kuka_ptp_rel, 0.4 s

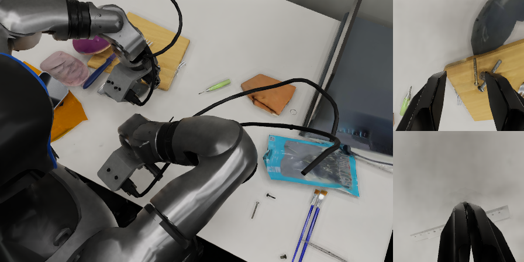R joints -103 -27 110 -25 6 22 50, 161 -5 45, -5 0 -100, 13 99 0, 3. L joints -99 48 -105 20 26 -45 -42, 308 110 56, 12 0 -99, 8 100 1, 37. Camera 68 -202 756, 28 21 -94, 60 -80 0

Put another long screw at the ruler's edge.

R: PTP_REL {A1 -0.48, A2 2.72, A3 1.11, A4 1.29, A5 -2.95, A6 -3.35, A7 -0.07}
R: GRIP(0.0)
L: PTP_REL {A1 0.16, A2 0.25, A3 -0.05, A4 0.56, A5 -1.62, A6 1.34, A7 -1.29}
L: GRIP(37.2)
